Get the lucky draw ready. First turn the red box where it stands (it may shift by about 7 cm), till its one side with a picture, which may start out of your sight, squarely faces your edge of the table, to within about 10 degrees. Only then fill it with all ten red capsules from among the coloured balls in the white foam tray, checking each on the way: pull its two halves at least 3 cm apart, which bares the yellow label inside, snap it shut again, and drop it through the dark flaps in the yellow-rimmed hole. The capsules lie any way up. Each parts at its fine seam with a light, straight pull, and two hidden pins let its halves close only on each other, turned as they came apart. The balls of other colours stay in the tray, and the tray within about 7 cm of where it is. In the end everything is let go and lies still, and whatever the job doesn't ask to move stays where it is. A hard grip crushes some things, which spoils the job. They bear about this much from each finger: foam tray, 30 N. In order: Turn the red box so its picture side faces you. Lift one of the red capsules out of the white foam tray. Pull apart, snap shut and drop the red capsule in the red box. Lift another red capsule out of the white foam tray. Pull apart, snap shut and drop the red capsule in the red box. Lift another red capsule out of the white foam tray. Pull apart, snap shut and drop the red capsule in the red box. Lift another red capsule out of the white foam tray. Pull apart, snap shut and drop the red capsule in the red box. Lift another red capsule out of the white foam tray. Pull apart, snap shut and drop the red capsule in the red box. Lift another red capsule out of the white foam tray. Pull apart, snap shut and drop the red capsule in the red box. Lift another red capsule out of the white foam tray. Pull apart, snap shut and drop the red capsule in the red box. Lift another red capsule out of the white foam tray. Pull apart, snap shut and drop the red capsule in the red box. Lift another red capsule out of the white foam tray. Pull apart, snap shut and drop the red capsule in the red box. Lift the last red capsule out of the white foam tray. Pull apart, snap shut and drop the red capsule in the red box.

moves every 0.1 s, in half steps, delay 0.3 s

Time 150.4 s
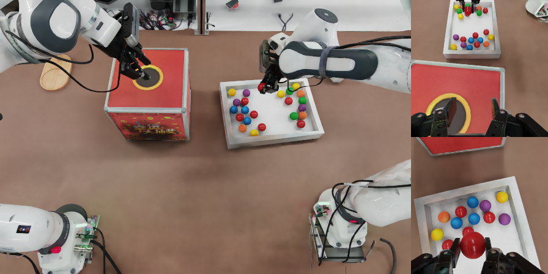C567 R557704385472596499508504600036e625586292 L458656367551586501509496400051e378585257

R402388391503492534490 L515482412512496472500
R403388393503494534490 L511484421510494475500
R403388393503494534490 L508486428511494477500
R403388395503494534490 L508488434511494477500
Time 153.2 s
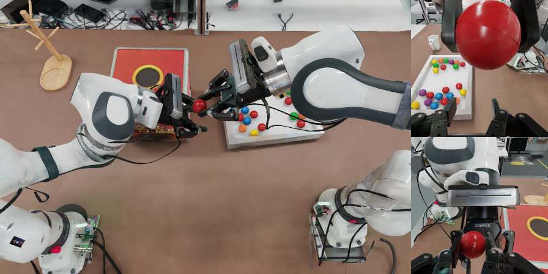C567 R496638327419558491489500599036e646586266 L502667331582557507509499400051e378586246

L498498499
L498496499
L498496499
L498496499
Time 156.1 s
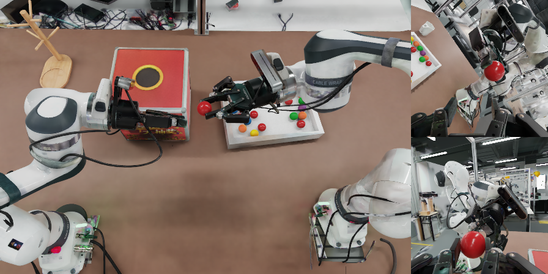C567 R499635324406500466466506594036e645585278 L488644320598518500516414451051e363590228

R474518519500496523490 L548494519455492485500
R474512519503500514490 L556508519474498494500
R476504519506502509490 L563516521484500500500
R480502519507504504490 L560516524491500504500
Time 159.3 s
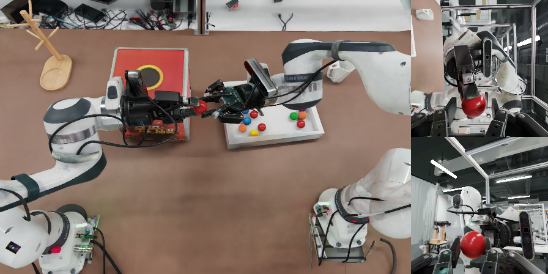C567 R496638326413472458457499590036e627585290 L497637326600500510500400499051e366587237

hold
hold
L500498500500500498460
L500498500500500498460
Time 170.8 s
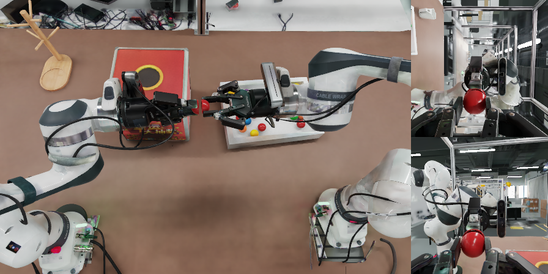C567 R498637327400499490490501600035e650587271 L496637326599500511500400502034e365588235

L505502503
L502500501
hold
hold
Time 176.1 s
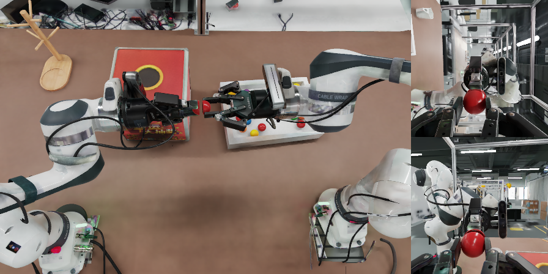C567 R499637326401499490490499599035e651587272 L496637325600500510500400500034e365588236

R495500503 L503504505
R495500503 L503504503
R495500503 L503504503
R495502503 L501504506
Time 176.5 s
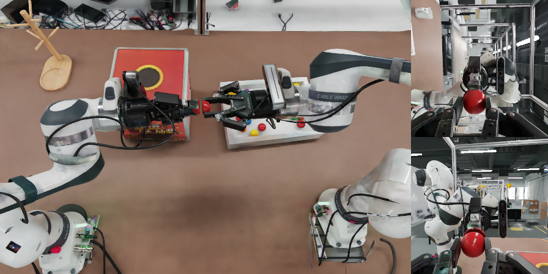C567 R499637326401499490490499599035e651587272 L496636325600499509499400500034e365588236

R495502503 L501504504
R497502503 L501502504
hold
hold
hold
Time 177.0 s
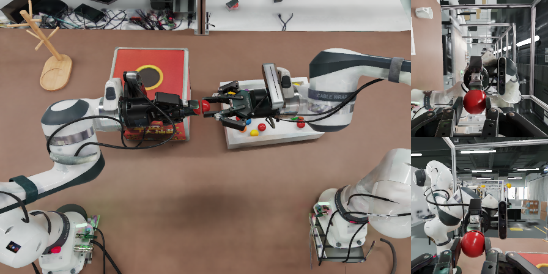C567 R499637327401499490490499599035e651587272 L497637326600499509499400500034e365587236

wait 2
R493498496 L508498498
R487496491 L514498497500502500490
R483496490500498500490 L519498493
R480498486 L522498490501504498490
R480498486 L522498490
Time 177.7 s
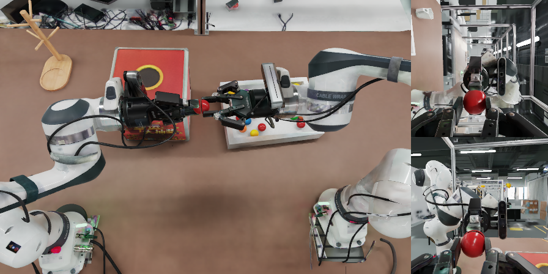C567 R498637327400498490490500600035e650587272 L497637326600499510499400500034e366587236

R480498486 L520500491
R482500488 L519500493
R484500487 L517500494
R484500487 L517500494
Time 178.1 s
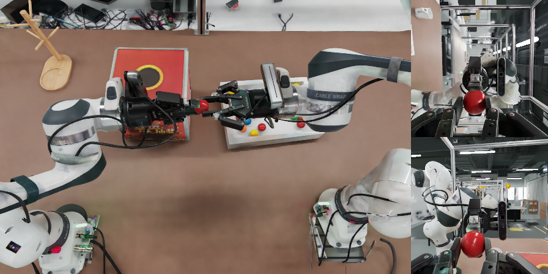C567 R498637327400498490490500600035e650587272 L497636326599499510499400501034e366587236

R484500487 L517500494
R484500487 L517500494
R484500487 L517500494
R484500487 L517500494
R484500487 L517500494
R484500487 L517500494
R484500487 L517500494
R484500487 L517500494
R484500487500496500516 L517500494
R484500487500496500516 L517500494
R484500487500496500516 L517500494
R485500489500496500511 L516500492
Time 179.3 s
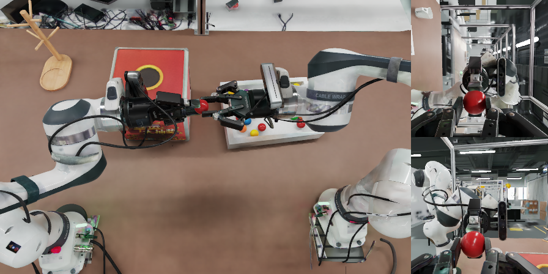C567 R498637327400498490490500600035e650586272 L497636326599499510499400501034e366587236

R488500495 L513502493
R496502499 L505502497
hold
R503500497 L497498497
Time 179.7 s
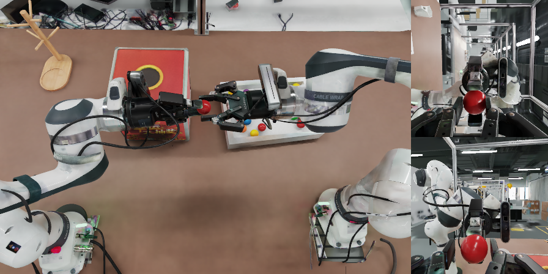C567 R496636325401498489489499599051e649586272 L499636325600499509499400501034e367587237

R505498497 L495496497
R505496497 L493496498
R506496499 L494496500
R518496499 L485498500
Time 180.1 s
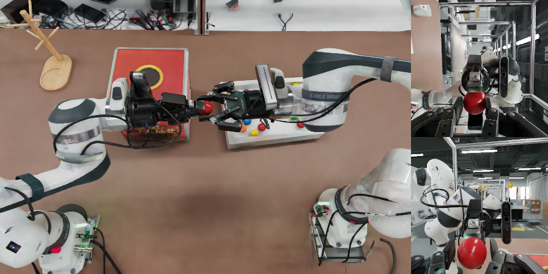C567 R495637325401499489489500599050e648586273 L500637325600499508499400500034e367587238

R532498502 L479498497
R564508508501500496500 L458502505505502505490
R591520510501500489500 L440506509513506509490
R616554518503498472500 L423514530530516521490
R629580527504500458500 L411518549545524530490
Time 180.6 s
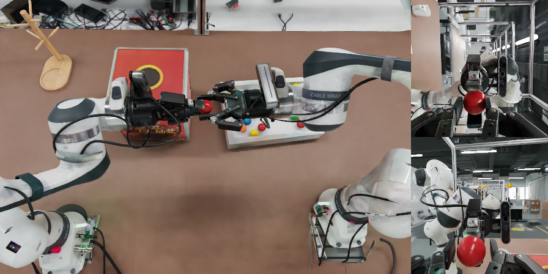C567 R496637327401499489489500599050e648586273 L500636326600498508498400500034e367587239

R629606537506502443500 L407522571559530539490
R625622545507504436500 L411524589567534545490
R620634548507504432500 L422528600570536548490
R614640551509504430500 L431536608570538548490
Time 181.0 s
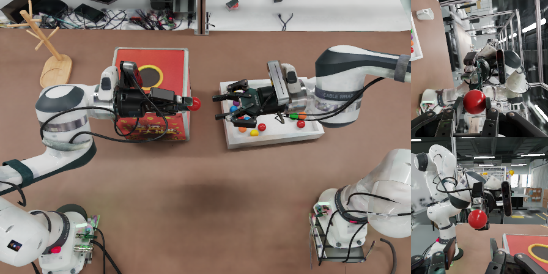C567 R508646331402514488487500599050e654588270 L490639330600507500507402484034e367586240

R613644554508504428500 L433544616568540549490
R609646555508506426500 L430550621568540549490
R606652560509506423500 L423558627566538547490
R603656563509504421500 L418562630564538548490
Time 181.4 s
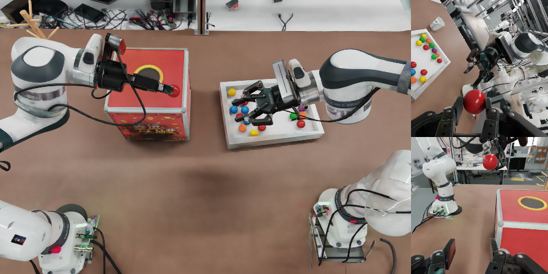C567 R524666339412546489487500599050e655588266 L477642343594532491523419447034e370586245

R601660565509504421500 L412566632561536546490
R600658569509504421500 L408566635561534546490
R597652572509504423500 L412568632560532542490
R593648573507504424500 L415568627558530541490
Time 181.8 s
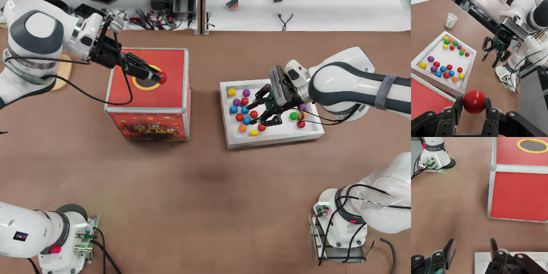C567 R540687346435576492488500599050e648587266 L466650360581557490525449418033e373585257

R587644573506504428500 L434572599548524533490
R580642570506504433500 L451574574538518527490
R560634557506502449500 L469574547528512522490
R540624545503502462500 L480574528521508517490
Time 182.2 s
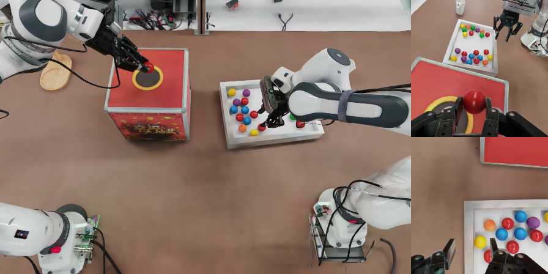C567 R556709354470595497489500599050e634585274 L454661377567574497517481403033e375586267

R520596530501500479500 L487562514514504515490
R507570521501502489500 L487550507512502514490
R502536516 L487528505509500510490
R501514512 L487514505506500509490
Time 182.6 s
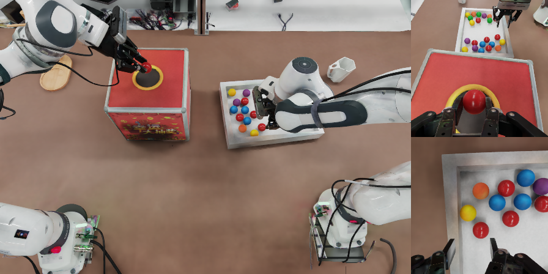C567 R566729361497600499489501599050e623586289 L450672384561579502511495401033e377587272

R502500510 L487506505506500509490
R502496510 L489502507506498509490
R504496509 L489502507506498507490
R504496509 L489502507504498507490
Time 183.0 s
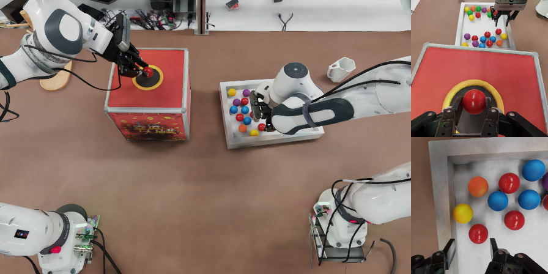C567 R566736362499600498490502599050e619588297 L450676384560580503509497400033e377587273

R504498507 L490502502503498505490
R503498503 L492500500
L494500500
L495498497
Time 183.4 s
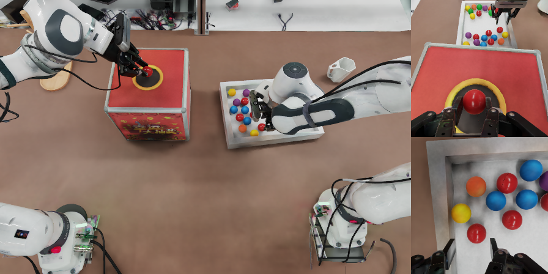C567 R566735363499600499490501600050e619588297 L449677385559581505509499400033e377587273

L495496497
L495496497
L497496497
L497496497
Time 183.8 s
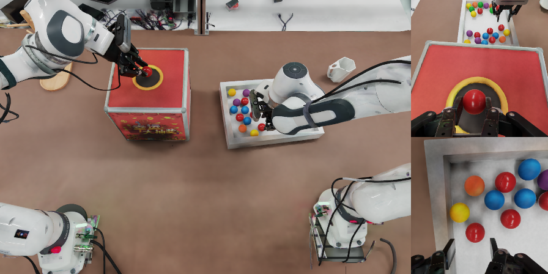C567 R566735363500600500490500600050e619588297 L449677385558582506509500400033e377587273

L499496496
L499498496
hold
hold
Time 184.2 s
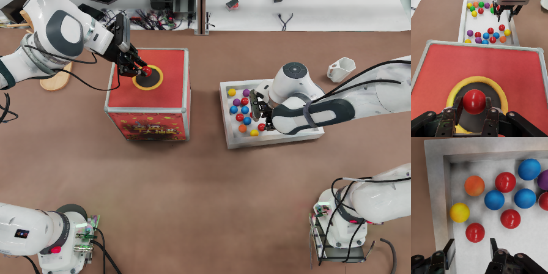C567 R566735363500600500490500600050e619588297 L449677385558582506510500401033e377587273

hold
hold
hold
R502508500 L500500500498500500518
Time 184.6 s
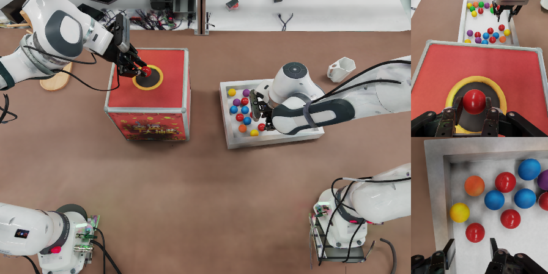C567 R566735363500600500490500600050e619588297 L448677385558582506510500401033e377587272

R500516500 L500500500498500500518
R500536502 L500500500498500500518
R502554500 L502500500500502500511
R502566500 L502500501
R502572500 L502500501
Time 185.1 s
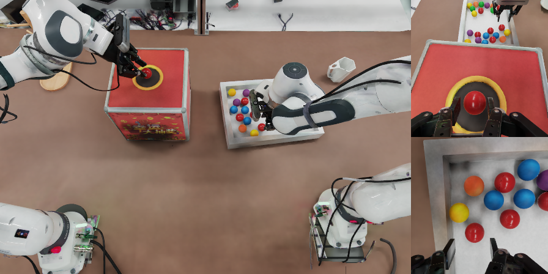C567 R566735364500600501490499600050e619588298 L448677385557582506511500401046e377587272

R502562501 L500500502
R503550503 L500498502
R503534505
R502520508
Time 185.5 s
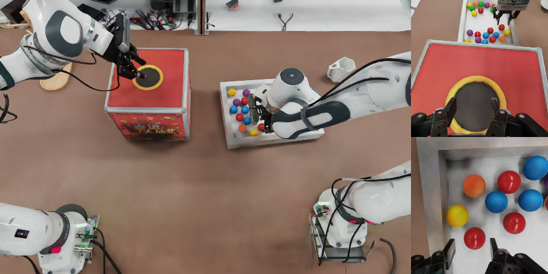C567 R566742363500600501490499599050e617589302 L448677385557582506510500401051e377587272

R500514508
R500512508
R500512508
R500512508
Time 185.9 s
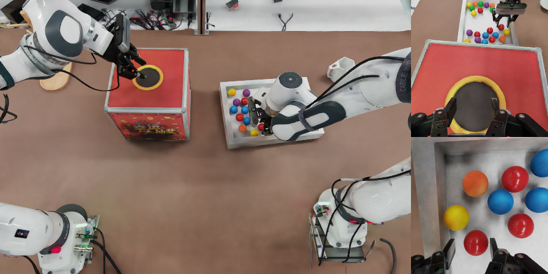C567 R566746363500600500490500599050e616591306 L448677384557582506510500401051e377587272

R500512506
R497510505
R497508503
R496504501
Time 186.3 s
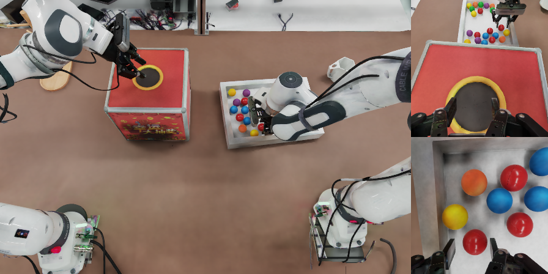C567 R567746363500600500490500600050e616591307 L448676385557582506510500401051e377587272

hold
R498498499
R499496496
R501496498
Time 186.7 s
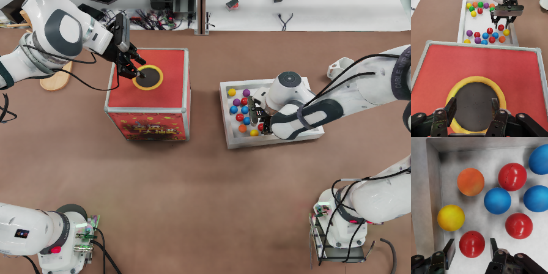C567 R567747364500600500491500600050e615592308 L448676385557582506510500400051e377587272

R501496498
R502496500
R502496500
R502496500
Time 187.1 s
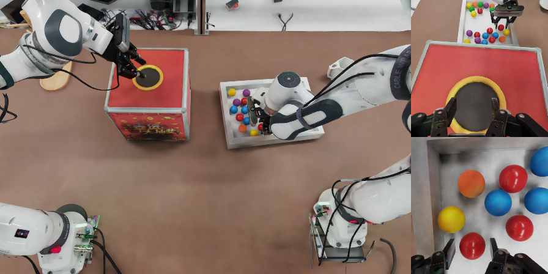C567 R566748364500600500490500600050e615592309 L448676385557582506510500400051e377587272

R502496500
R501496498
R501496498
R501496498500500500460
R501496498500500500460
R501496498500500500460
R501496498500500500466
R501494498500500500466
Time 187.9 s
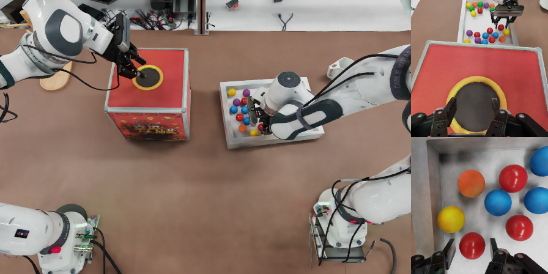C567 R566748364500600500490500600042e615592309 L448677385557582506510500400051e377587273

R501496498500500500466
R503480497 L500486500
R503466495 L500472500
R500428492 L501442496
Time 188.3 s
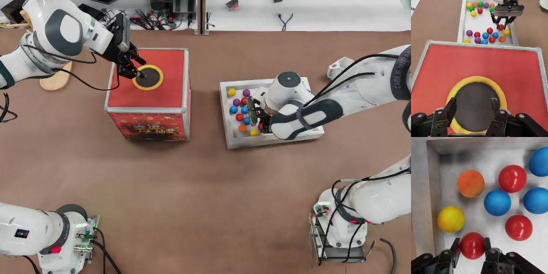C567 R566747364500600500490500600035e615592308 L448677385557582506510500400051e377587273

R497394488499498502490 L501416489
R473362476497496511490 L506408466499496496500
R454346466497496519490 L512408441499496494500
R429342450497496530490 L520426408499494490500
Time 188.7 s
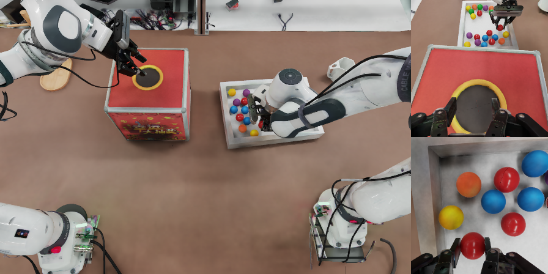C567 R566742365500600500492500600035e617590304 L449673386558581505508500400051e377587272

R411344440497494538490 L531442385500494485500
R400350432496494542490 L540458366501494481500
R400356431496494542490 L542466355501494479500
R401358434496496542490 L538470356503494479500
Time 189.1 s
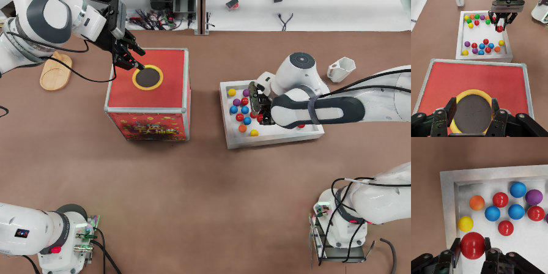C567 R557720361489599499492500600035e624586286 L452661381561579505507500400051e376586266

R400358439495496545490 L533470364505494478500
R396354442495496547490 L530474375507492480500
R391352445495494547490 L526476384508492482500
R389350446495494547490 L523480395506492484500
